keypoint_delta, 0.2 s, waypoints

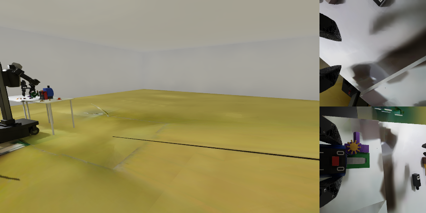R -2850 448 3340, -43 87 25, 48 -2 88, 62. L -3164 498 3466, 16 90 -41, 42 -44 -79, 51. Camera 562, 0 21 98, 100 0 0

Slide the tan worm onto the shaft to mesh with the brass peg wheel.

R500500500519499536480501464 L498494510439521509450501532
